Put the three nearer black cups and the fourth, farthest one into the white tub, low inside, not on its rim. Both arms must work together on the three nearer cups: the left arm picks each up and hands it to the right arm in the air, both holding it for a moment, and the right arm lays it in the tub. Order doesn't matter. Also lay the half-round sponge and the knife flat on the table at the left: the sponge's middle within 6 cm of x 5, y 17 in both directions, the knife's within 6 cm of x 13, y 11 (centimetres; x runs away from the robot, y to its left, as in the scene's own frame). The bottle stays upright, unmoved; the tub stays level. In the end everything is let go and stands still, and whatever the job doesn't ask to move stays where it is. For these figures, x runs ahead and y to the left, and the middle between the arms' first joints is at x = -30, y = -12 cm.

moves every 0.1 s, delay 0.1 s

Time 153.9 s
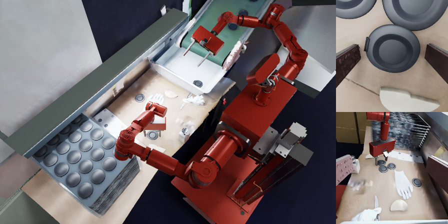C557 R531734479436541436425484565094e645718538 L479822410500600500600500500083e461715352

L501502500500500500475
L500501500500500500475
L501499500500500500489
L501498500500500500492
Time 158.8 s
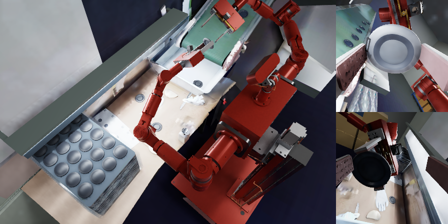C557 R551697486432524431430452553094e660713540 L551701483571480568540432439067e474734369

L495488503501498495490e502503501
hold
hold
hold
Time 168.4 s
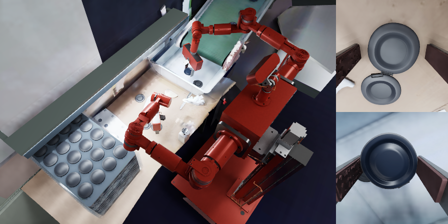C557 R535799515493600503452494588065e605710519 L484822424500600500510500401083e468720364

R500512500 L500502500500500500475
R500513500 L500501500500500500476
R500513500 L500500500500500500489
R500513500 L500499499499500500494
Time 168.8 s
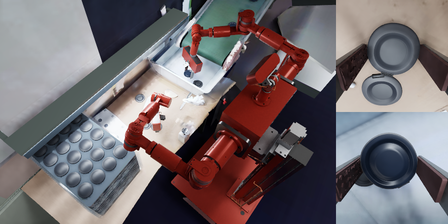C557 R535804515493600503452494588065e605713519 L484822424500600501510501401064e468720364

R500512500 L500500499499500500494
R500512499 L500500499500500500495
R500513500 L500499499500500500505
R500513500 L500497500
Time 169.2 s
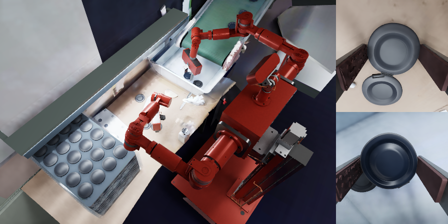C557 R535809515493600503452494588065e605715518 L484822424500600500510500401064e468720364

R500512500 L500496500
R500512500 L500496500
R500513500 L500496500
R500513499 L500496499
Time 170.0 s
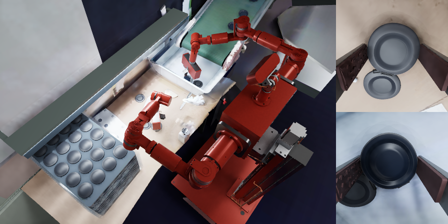C557 R535818515493600503452494588069e604721518 L484819424500600500510500401064e467718364

R500500500500500500505 L500495500
L500494500
R500496500 L500494500
R500491500 L500494500
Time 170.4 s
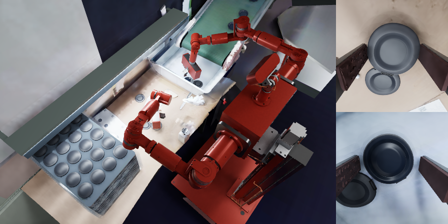C557 R535818515493600503452494588075e604720518 L484816424500600500510500401064e467717364

R499489501 L500495500
R499488500 L500495500
R500488500 L500494500
R500488500 L500494500
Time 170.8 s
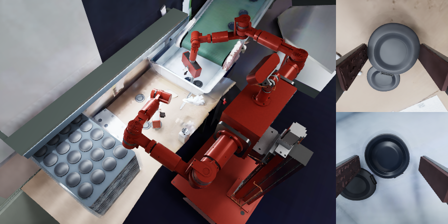C557 R535813515494600503452494587075e604718518 L484814424500600500510500401064e467715363

R500488500500500500519 L500494500
R500488500500500500519 L500494499
R500488500500500500507 L500495499
R500487500 L500495500
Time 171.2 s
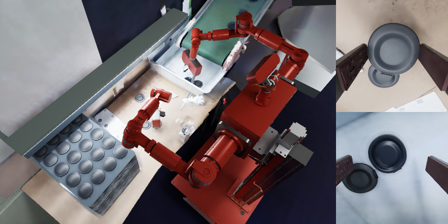C557 R535808515494600503452494587094e604715518 L484812424500600500510500401064e467714363

R499487501 L500494500
R499488501 L500494500
R500493500 L500497500
R500494499 L500497500
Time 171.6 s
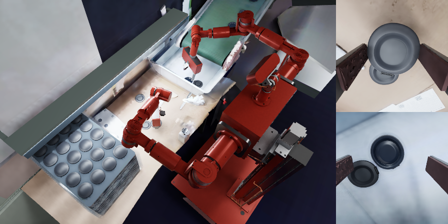C557 R535804515494600503452494587094e605712518 L484810424500600500510500401064e467713363

R500492500 L500496500
R500492500 L500496500
R500493500 L500497500
R500493500 L500497500
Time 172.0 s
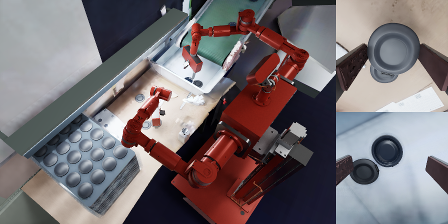C557 R535801515494600503452494587094e605711518 L484809424500600500510500401064e467712363

R500493500 L500497500
R500495500 L500497500
R500496500 L500498499
R499495500 L500498499
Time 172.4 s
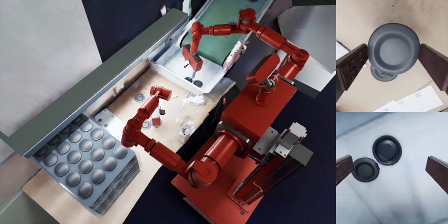C557 R535799515494600503452494587094e605709518 L484808424500600500510500401064e467712363

R500495500 L500498500
R500496500 L500498500
R500497500 L500498500
R500497500
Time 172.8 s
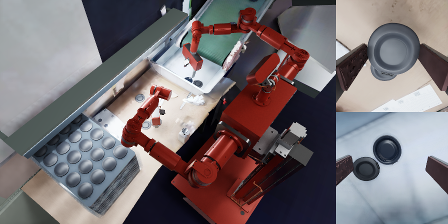C557 R535797515494600503452494587094e605708518 L484807424500600500510500401064e467711362

R500497500 L500499500
R500498500 L500498500
R500498500
R500497500
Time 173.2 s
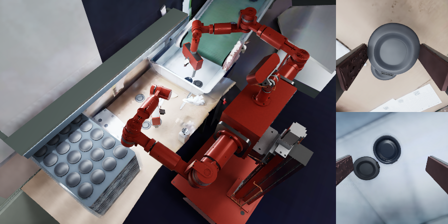C557 R535796515494600503452494587094e605708518 L484806424500600500510500401064e467711362

R500497500 L501499500
R500498500 L500499500
R500498500 L500499500
R500497500 L500499500
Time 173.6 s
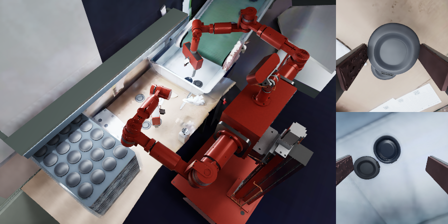C557 R535795515494600504452494587094e605707518 L484806424500600500510500401064e467711362

R500497500 L500499500
R500497500 L500498500
R500498500
hold
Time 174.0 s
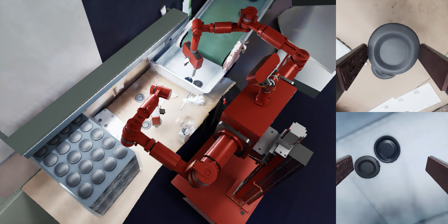C557 R535794515494600503452494588094e606707518 L484805424500600500510500401064e467710362

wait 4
R498498495497502501500e501501501
R496492482488507502500e503505504
R492481467477513503500e506510507
R487467459467517505500e508514509
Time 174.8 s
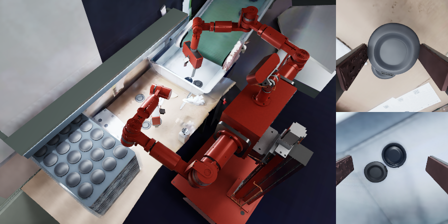C557 R533789508490599487461509592094e607709520 L484805424500600500510500401064e467710362

R482449457459518507500e511517511
R480430466455519508500e512519511
R481414480453517510500e513519511
R487406499454515513500e514518511
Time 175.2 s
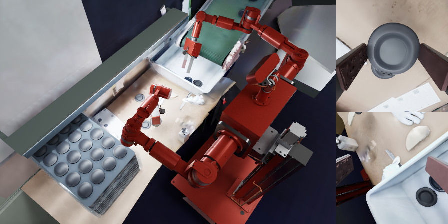C557 R526766493473576440479556580094e611715524 L484805424500600500510500401064e467710362

R496407515458512514500e515516511
R503418526465509513500e512513508
R507437527474507511500e509509506
R507464519485504507500e508506505
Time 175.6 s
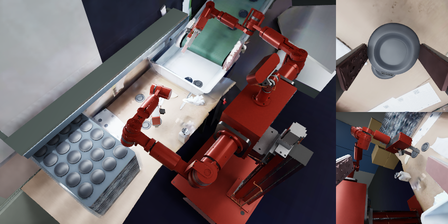C557 R525730500452526416476588542094e616720527 L484805424500600500510500401064e467710362

R503487508494502503500e503503502
R500498501
hold
hold
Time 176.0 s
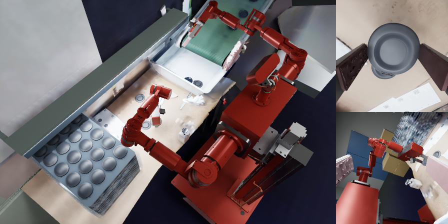C557 R526723503448516416472590534094e618722528 L484805424500600500510500401064e467711362

hold
L509500506502500497500e500502500
L535497525508501488500e501508503
L568488549515503477500e503517506
L594472569522503468500e506526510
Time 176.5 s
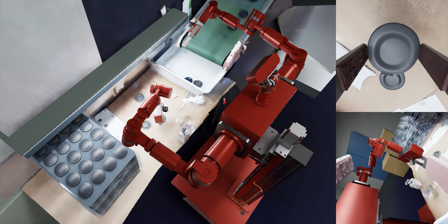C557 R526723503448516416472590534094e618722528 L499803435517598511509510401064e468715364

L605448581527501461500e508532511
L599420587530497456500e511536512
L578397587531491454500e513539511
L545385581530485453500e514540509
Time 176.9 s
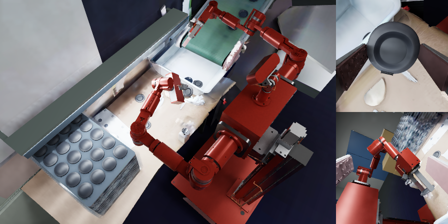C557 R526723503448516416472590534094e618722528 L539771472566556550530542414064e472728368

L508387570526481455500e515539507
L476404558520479460500e515536505
L458429544514479466500e515530504
L456456530508483474500e511523502
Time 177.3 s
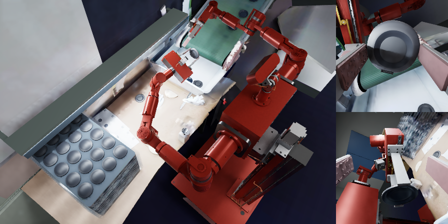C557 R526723503448516416472590534094e618722528 L533729497561495579575534444064e477741370

L470479516503490485500e507514501
L489493506501496494500e503505500
L498499501
hold
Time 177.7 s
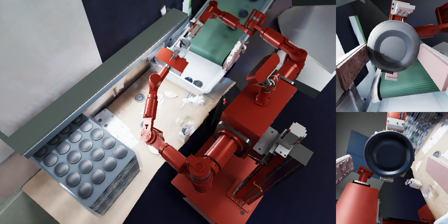C557 R526723503448516416472590534094e618722528 L525723502552484584584525453064e479746371

hold
hold
R497500496e497500499
R490501488e496502497
R489501486e495503497
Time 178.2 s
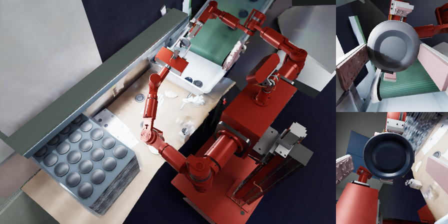C557 R524723501448516416473590534094e617723528 L525723502552484584584525453064e479746371

R495501492e497501498
hold
hold
hold
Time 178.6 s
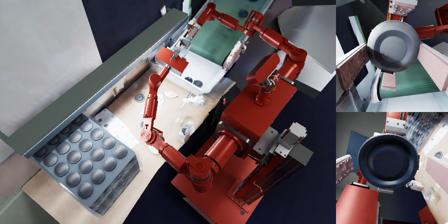C557 R523724499448516416473590533094e617723528 L525723502552484584584525453064e479746371

hold
R500500501500500500463
R500500500501500500463
R500500500500500500478
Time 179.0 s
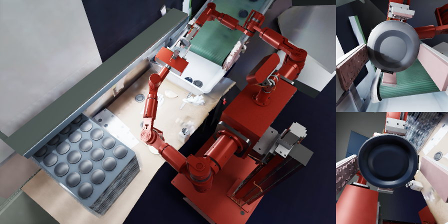C557 R523724499448515416473590533066e617723528 L525723502552484584584525453064e479746371

R500500500500500500491
R500500500500500500491
R500500500500500500491
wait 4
L500500500500500500531
L500500500500500500531
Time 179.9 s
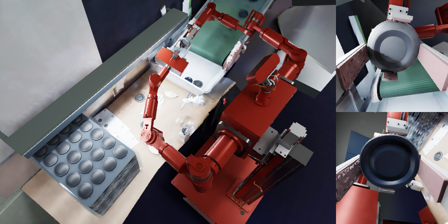C557 R523724499448516416473590533066e617723528 L525723502552484584584525453076e479746371

L500500500500500500519
hold
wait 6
R498508498503499499490e497498498
R494529493511498497490e494496497
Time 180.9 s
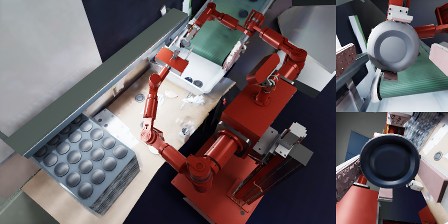C557 R523724499448516416473590534066e617723528 L525723502552484584584525453094e479746371

R491557488521497494490e493495496
R493581490531495492490e491493494
R500596499539491491490e488491492
R509603514545486490490e485489489
